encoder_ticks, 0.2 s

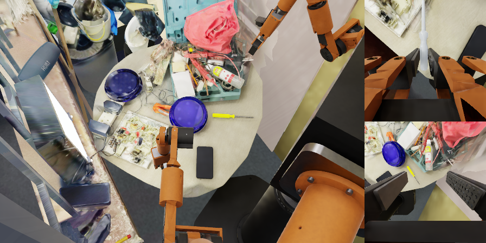R joints 122 -66 -84 -116 29 134 8, 372 -407 345, 24 0 -97, 0 -100 0, 73. L joints -104 -99 146 -71 -5 80 -19, 433 81 75, 9 -9 -99, -59 -80 2, 16. Camera 97 430 1202, 31 -42 -86, -81 -59 0
3435,1297,1094,728,2383,3576,2135,73,863,917,3706,1240,1994,2953,1826,16

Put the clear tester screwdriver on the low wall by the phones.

3435,1297,1094,728,2383,3576,2135,73,879,989,3691,1098,1969,3031,1842,11
